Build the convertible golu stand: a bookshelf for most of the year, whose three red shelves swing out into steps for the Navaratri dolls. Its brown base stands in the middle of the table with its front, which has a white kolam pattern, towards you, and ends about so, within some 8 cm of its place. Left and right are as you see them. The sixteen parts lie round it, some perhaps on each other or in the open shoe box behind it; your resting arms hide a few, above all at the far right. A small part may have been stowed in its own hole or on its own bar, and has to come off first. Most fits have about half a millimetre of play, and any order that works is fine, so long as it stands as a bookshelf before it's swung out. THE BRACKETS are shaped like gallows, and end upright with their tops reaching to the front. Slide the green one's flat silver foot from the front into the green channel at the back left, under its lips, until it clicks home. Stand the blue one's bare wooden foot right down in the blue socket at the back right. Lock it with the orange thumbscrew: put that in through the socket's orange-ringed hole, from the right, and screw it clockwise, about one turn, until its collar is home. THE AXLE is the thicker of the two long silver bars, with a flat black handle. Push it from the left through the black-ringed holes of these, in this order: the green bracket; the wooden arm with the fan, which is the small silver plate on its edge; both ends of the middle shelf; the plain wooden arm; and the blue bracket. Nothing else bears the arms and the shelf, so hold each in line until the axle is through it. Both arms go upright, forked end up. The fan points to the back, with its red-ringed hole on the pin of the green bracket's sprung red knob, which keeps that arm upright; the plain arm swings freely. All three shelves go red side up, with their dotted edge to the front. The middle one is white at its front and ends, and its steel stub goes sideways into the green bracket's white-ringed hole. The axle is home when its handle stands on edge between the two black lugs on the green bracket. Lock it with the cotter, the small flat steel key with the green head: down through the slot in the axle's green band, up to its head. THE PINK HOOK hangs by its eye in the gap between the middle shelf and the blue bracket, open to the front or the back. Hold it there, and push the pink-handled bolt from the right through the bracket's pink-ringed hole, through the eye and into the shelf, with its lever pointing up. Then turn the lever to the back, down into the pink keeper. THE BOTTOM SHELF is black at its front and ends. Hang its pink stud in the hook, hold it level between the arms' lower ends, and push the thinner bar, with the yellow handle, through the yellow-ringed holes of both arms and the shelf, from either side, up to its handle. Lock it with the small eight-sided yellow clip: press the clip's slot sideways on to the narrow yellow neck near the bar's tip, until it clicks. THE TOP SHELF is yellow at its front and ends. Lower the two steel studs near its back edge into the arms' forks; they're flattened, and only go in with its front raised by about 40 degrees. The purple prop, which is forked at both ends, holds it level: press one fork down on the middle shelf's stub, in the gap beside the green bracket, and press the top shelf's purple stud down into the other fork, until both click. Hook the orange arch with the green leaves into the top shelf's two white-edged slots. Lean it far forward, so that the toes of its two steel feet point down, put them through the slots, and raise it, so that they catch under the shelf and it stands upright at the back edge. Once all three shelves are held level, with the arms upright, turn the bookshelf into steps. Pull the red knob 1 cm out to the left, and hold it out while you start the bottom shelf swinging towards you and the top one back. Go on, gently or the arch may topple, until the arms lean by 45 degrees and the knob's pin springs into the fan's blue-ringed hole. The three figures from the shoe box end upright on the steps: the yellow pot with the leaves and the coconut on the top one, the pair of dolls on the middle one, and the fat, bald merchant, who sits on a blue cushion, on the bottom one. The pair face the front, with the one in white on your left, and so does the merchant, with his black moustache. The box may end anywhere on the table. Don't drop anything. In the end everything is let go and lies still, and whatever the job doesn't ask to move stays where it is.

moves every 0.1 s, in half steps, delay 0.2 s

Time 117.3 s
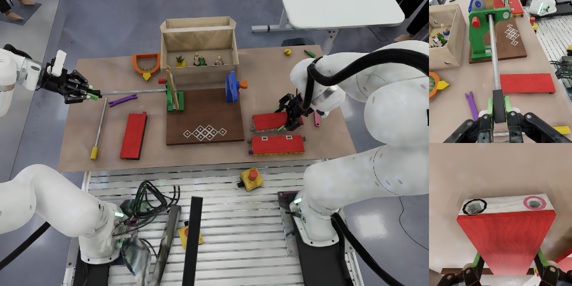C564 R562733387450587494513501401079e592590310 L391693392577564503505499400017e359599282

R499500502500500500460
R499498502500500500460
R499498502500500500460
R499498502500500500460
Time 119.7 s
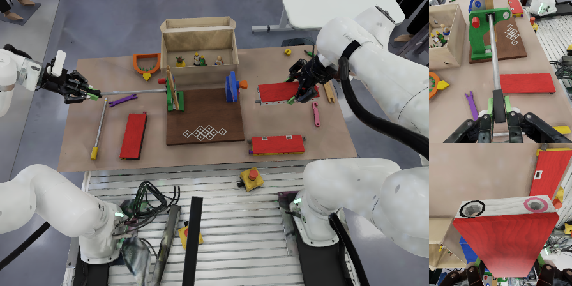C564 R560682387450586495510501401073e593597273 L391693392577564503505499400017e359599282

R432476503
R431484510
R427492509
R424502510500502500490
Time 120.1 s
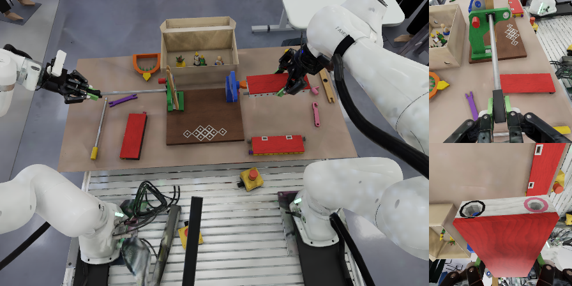C564 R548673387450587496510501400073e593598272 L391693392577564503505499400017e359599282

R454500508
R454498508
R444500508
R420502509
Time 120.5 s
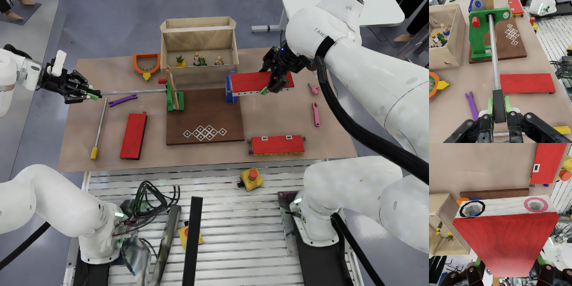C564 R536672388451587496509501400073e593596275 L391693392577564503505499400017e359599282

R450500507
R455500507
R444498508500502503490
R418500507
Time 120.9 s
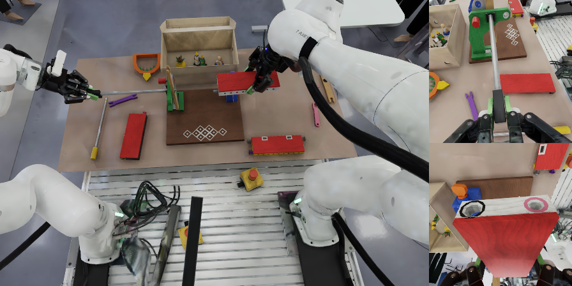C564 R524672389451587496509501400073e592595279 L391693392577564503505499400017e359599282

R450502507
R455500510
R443498509
R418500507500502500490
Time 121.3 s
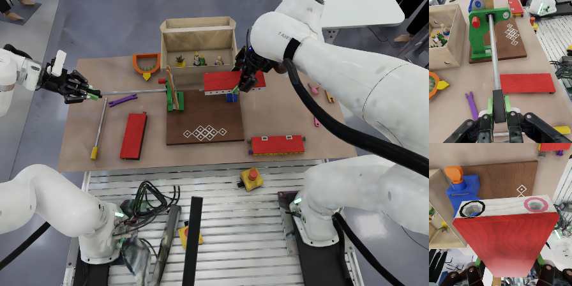C564 R513672390451587497508501400073e590593283 L391693392577564503505499400017e359599282

R450502507
R457504508
R447506508
R428508508
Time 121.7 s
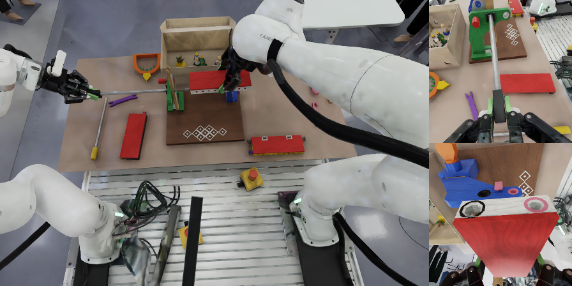C564 R501672390451587497507501400073e588592289 L391693392577564503505499400017e359599282

R450506507
R475514508
R483524504
R483530504
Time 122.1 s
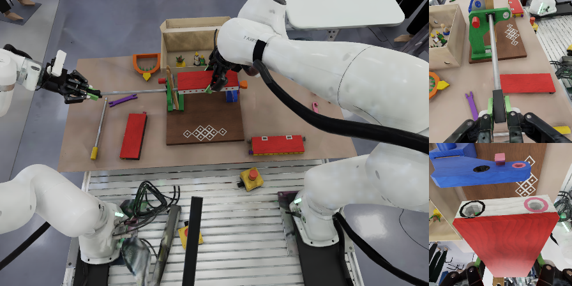C564 R491674391451587497507501400073e586591295 L391693392577564503505499400017e359599282

R486524504499502502490
R489516501
R490516502
R490516502
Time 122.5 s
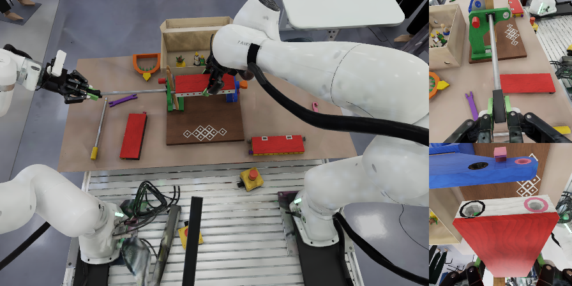C564 R489678391451587497507500400073e584591298 L391693392577564503505499400017e359599282

R490514502
R490514502
R493510502
R495506503
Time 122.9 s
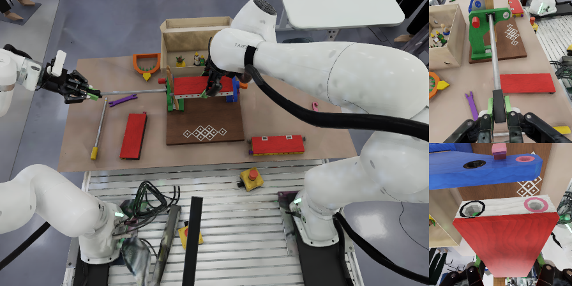C564 R487681391451587497507500400073e584591300 L391693392577564503505499400017e359599282

R496502502
hold
hold
hold
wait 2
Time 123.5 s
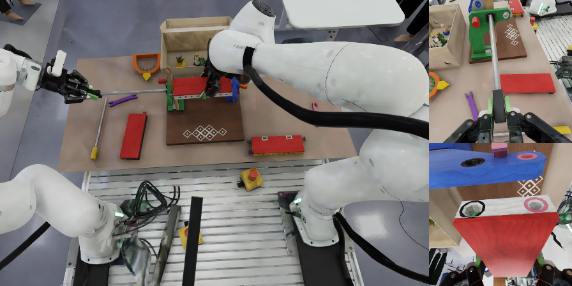C564 R486682392451587497506500400073e584591300 L391693392577564503505499400017e359599282

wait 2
R502506501500502503490
R503512503501502506490
R504512501
R503512500502500504490
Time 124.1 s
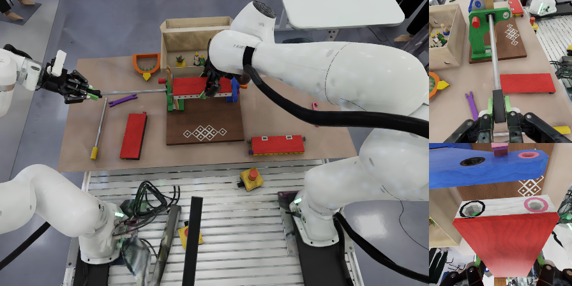C564 R486683392449586497506500400073e584591301 L391693392577564503505499400017e359599282

R502510501
R504512501
R504510501
R504510501
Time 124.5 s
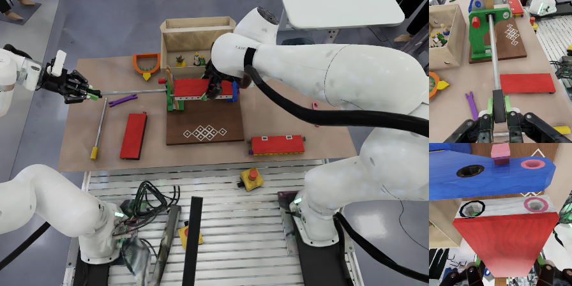C564 R487685392447585498506501400073e584591301 L391693392577564503505499400017e359599282

R506512499
R503512500
R500512500501500498490
R500512500
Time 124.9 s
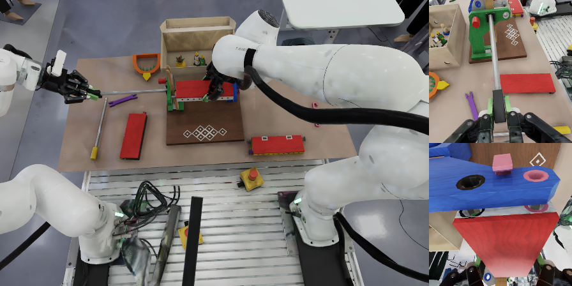C564 R488687392447585498506501400073e584591302 L391693392577564503505499400017e359599282

R500514500501500496490
R500512500
R500512500
R497510500
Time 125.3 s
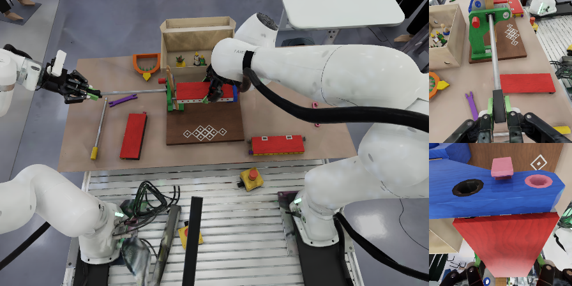C564 R488690392448586498506502400073e583591303 L391693392577564503505499400017e359599282

R494510501500500497490
R487506500
R486502501
R489498501
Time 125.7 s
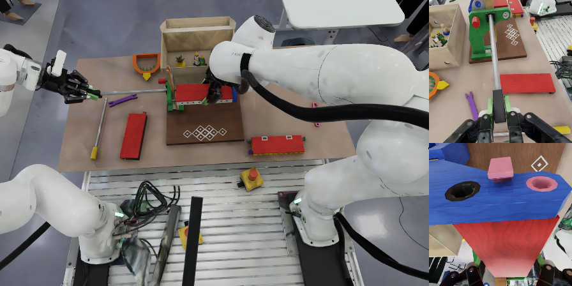C564 R487692392449586498506501400073e583591304 L391693392577564503505499400017e359599282

R500500500
hold
hold
hold
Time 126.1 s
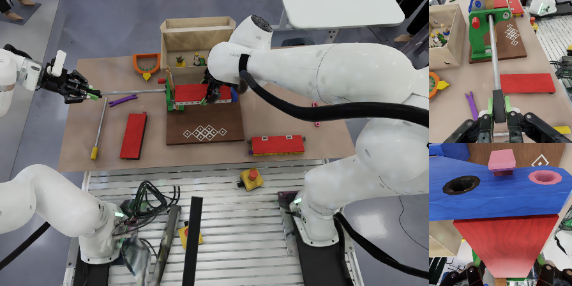C564 R486692392450587498506501400073e582591305 L391693392577564503505499400017e359599282

hold
R504500501
R512500502
R514500502
R510498501
R503498497
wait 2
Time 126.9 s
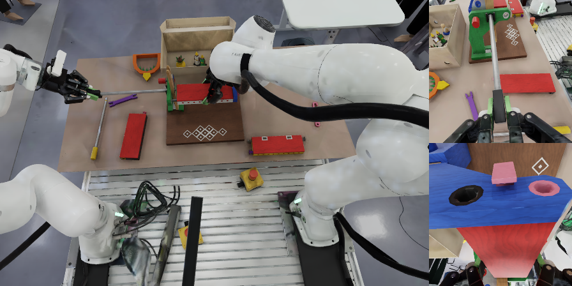C564 R488692393450586499505501400073e583591304 L391693392577564503505499400017e359599282

hold
hold
hold
hold
hold
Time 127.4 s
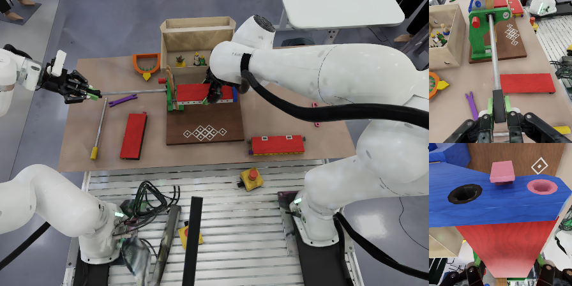C564 R488692392450586498506501400073e583591304 L391693392577564503505499400017e359599282

R497500500
R491498498
R487498497501498498490
R484498497
R490500499
R492502501
R494502501
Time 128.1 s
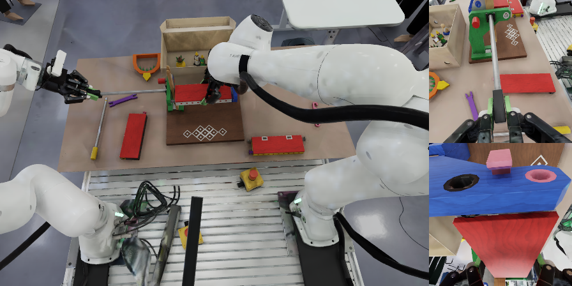C564 R486691392450587498507502400073e582591304 L391693392577564503505499400017e359599282

R494502501
R494502501
R494502501
hold
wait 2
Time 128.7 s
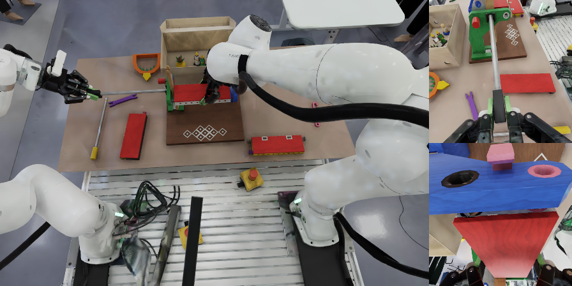C564 R486692392450587498507502400073e582591305 L391693392577564503505499400017e359599282

hold
L506500499
L513500500
L513500500
L513500500
L513500500
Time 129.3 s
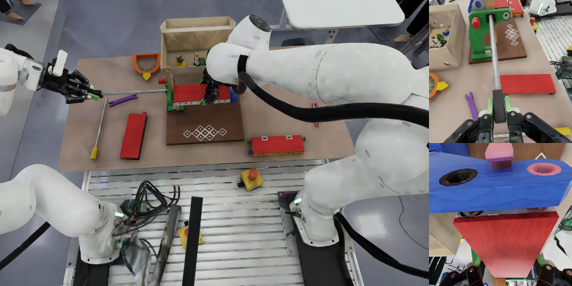C564 R485692392450587498507502400073e582591305 L392693392577564503505499400017e359599282

L513500500
L516500500
L516500500
L513500500
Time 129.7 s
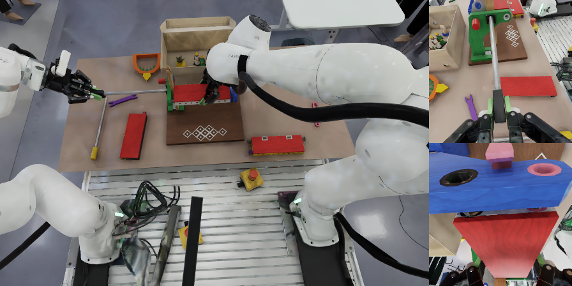C564 R485692392450587498507502400073e582591305 L394693392577564503505499400017e360599282

L507500498
L501498498
hold
hold
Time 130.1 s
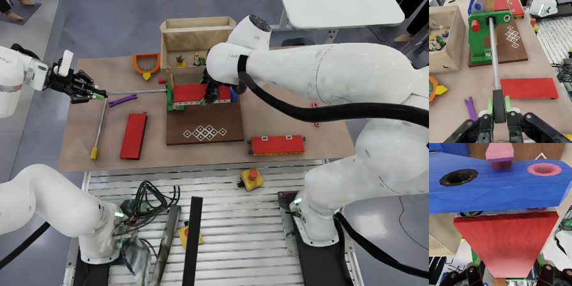C564 R485692392450587498507502400073e582591305 L396693392577564503505499400017e359599282

hold
L530500502
L560500503
L566502505
L560502506
L561500504
L561500504
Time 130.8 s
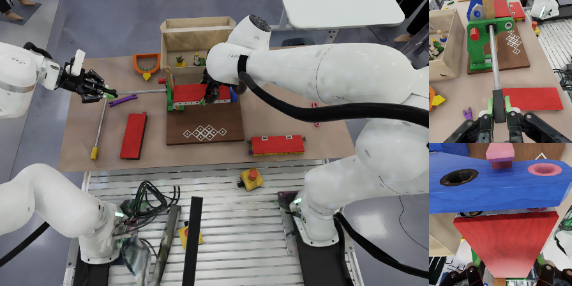C564 R485692392450587498507502400073e582591305 L406693393577564503505499400017e359599282

L563502506
L556500505
L557500506
L533500504
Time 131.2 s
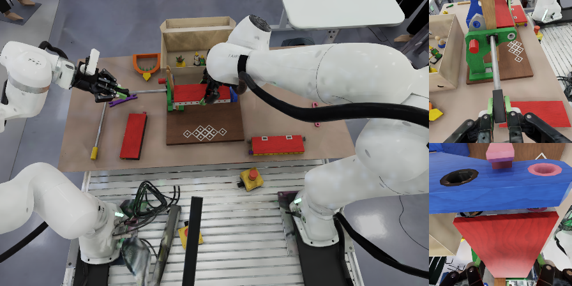C564 R485692392450587498507502400073e582591305 L418693393577564503505499400017e360599283

L523502504
L525502505
L532502506
L525502505
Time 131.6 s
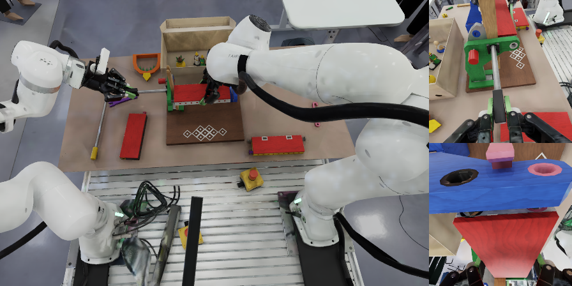C564 R485692392450587498507502400073e582591305 L426692394577564503505499400017e360598284

L516502503
L516502503
L517502504
L517502504
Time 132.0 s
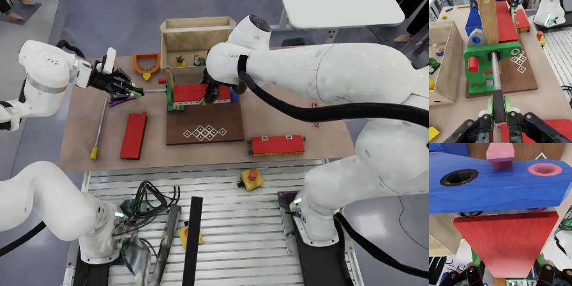C564 R485692392450587498507502400073e582591305 L430692394577564503505499400017e361598286

L516502503
L510502503
L506502502
L500504503
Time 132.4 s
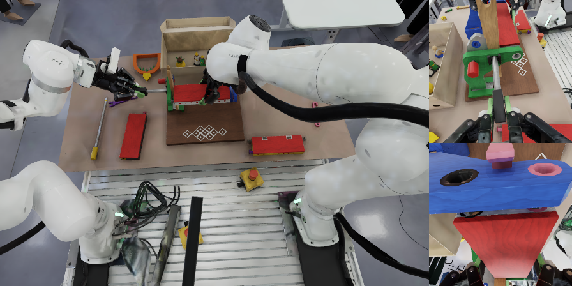C564 R485692392450587498507502400073e582591305 L433692394577564503505499400017e361598286

hold
hold
hold
hold
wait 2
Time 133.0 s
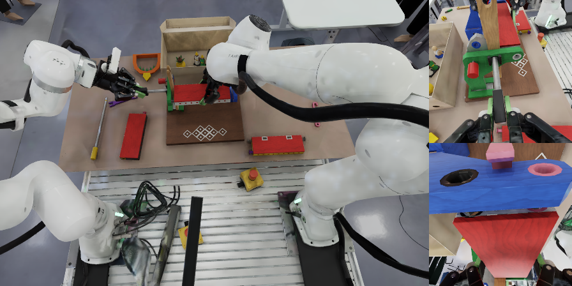C564 R485692392450587498507502400073e582591305 L434692394577564503505499400017e361598287

hold
L506500499
L513498500
L513498500
L514498499
L511498499
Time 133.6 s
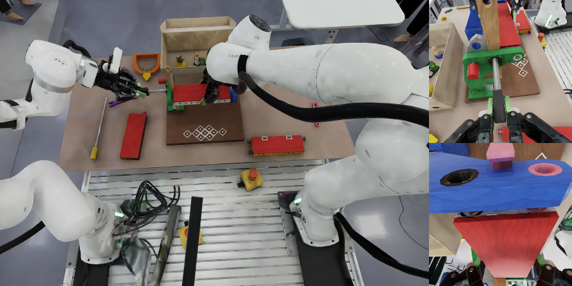C564 R485692392450587498507502400073e582591305 L435693395577564503505499400017e362598288

L514496499
L514496499
L514496499
L511496499
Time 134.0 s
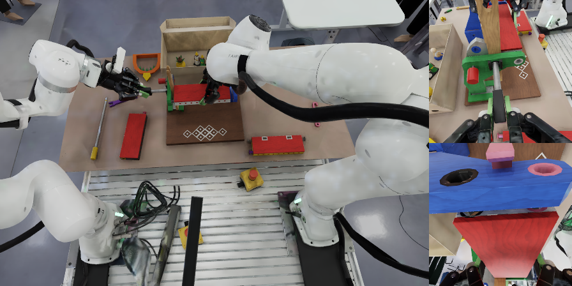C564 R485692392450587498507502400073e582591305 L437693395576564503505499400017e362597288

L507496498
L504496498
L504498498
L504498498
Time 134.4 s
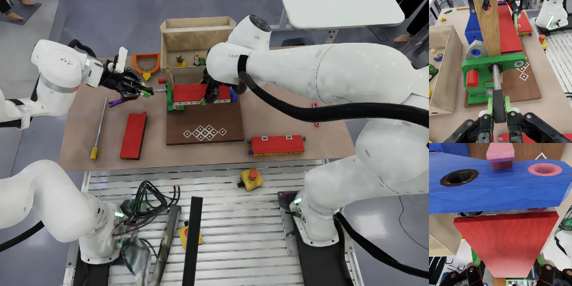C564 R485692392450587498506502400073e582591305 L439692395576564503505499400017e362597289

L504498498
L503496497
L501498498
hold
hold
hold
hold
R497500500 L500500500
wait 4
R500500500
R501498498
R501498498500500500514
R501498498500500500510
R503498500500500500510
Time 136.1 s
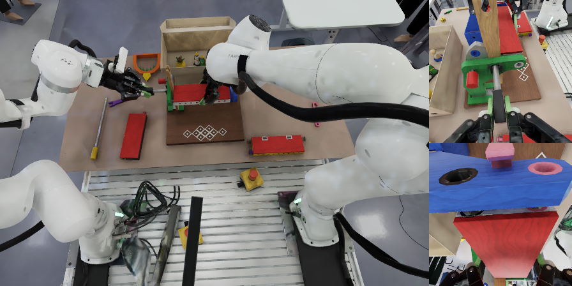C564 R485692392450587498507502400073e582591305 L439692394577564503505499400017e362597289

R503500500500500500505
R506502502
R504502501
hold
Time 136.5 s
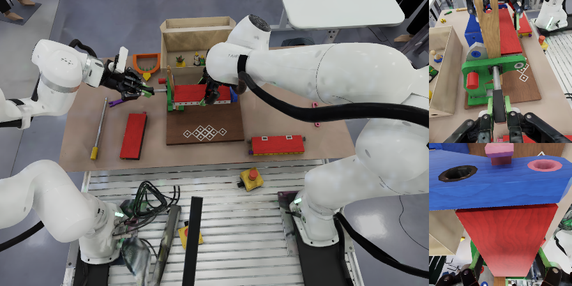C564 R485691392450587498507502400083e582591305 L439692395577564503505499400017e362597289

hold
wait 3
R516474500
R530448502
R551444504503492497500
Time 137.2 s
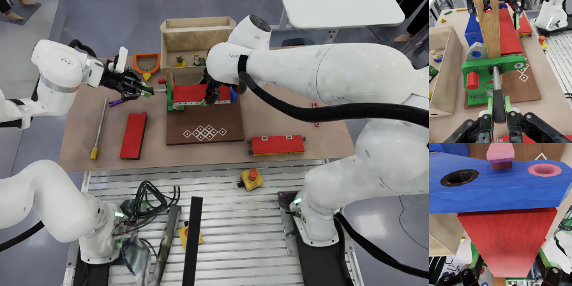C564 R486691392450587498507502400083e583591304 L439692395577564503505499400017e362597289

R560462509504486495500
R558478515504486495500
R561478517504484495500
R562478513505482494500
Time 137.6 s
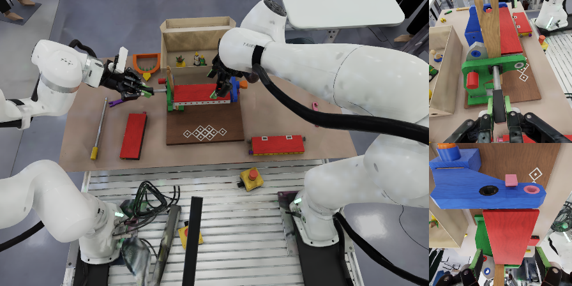C564 R496682393452588497513504401083e586591297 L439692394577564503505499400017e362597289

R570480516504480495500
R544488510503488497500
R541486511503488497493
R551486511505484494493
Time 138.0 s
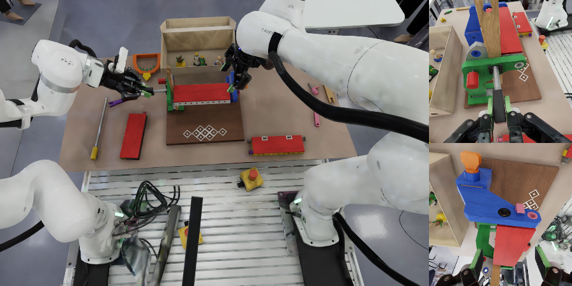C564 R509678396455589494525506403083e588591294 L439692394577564503505499400017e362597289

R571478518505480494495
R545486512503488497500
R538488511503488497500
R552486512505484494500
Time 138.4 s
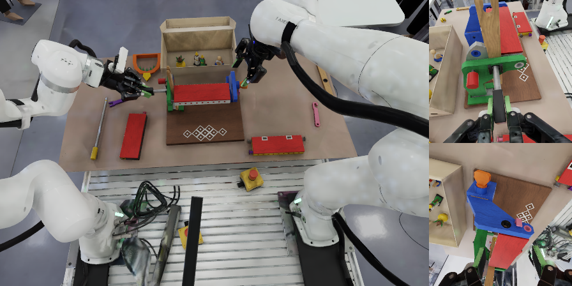C564 R520674399458590492536509407076e589591294 L439692394577564503505499400017e362597289

R574478520505480494500
R545484512503488497500
R541490511503488497495
R551488514505484494495
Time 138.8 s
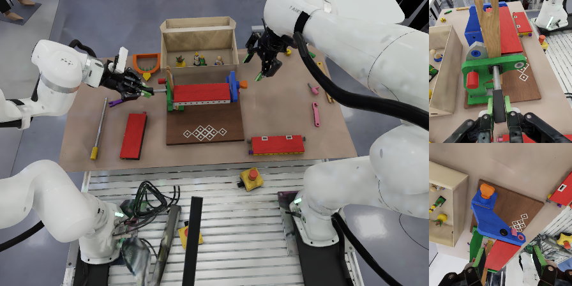C564 R530671401461592490547510412076e590591294 L439692394577564503505499400017e362597289

R573478519505482494500
R544486513503488497500
R539490512504488495500
R552490515505482494500
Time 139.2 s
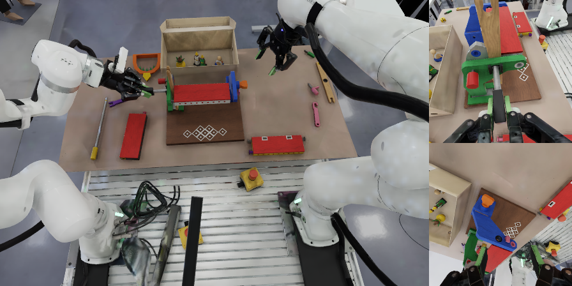C564 R541668404465593490556512418071e591591294 L439692394577564503505499400017e362597289

R573482522505480494500
R545490514501488496500
R540508515502488494494
R552520515505482494494
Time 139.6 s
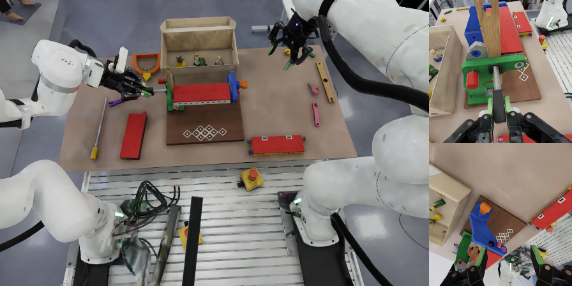C564 R552665406469594489565513425071e592591295 L439692394577564503505499400017e362597289

R573524522507478495495
R545516514503488497500
R533524514504488495500
R542534515505482494500
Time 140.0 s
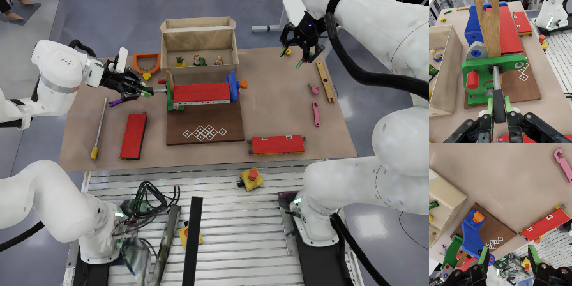C564 R563668409473596488574513434065e593590298 L439692394577564503505499400017e362597289

R560548519505480494500
R538532514504490495500
R533528514504490495500
R542536512505484494500
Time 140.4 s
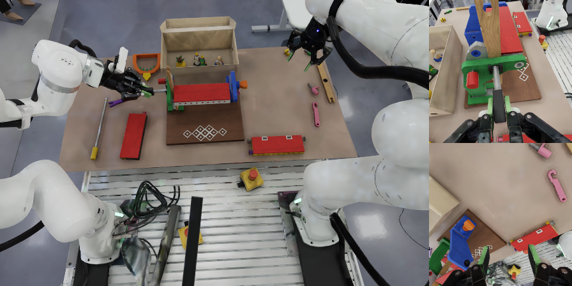C564 R572675411477597488582512444065e593590300 L439692394577564503505499400017e362597289

R561552517507480495500
R538534514505488497500
R534528513504488495493
R541534513505484494493
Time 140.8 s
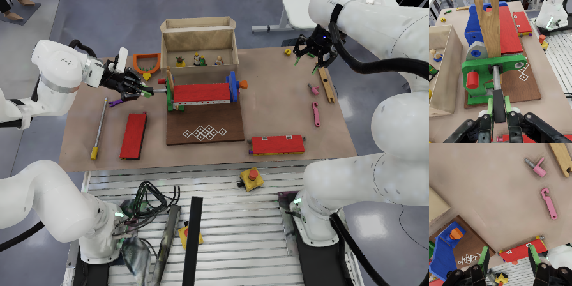C564 R581682413481598489588512453065e594590303 L439692394577564503505499400017e362597289

R558550517505482494495
R538534514503488497500
R534528513504488495500
R542534515507482495500
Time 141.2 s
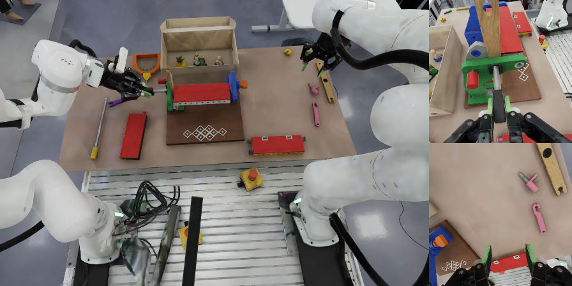C564 R589689415485598490593510464058e594590306 L439692394577564503505499400017e362597289

R560552519507480495500
R538536514503490497500
R535528514504490495495
R542532515505482494495
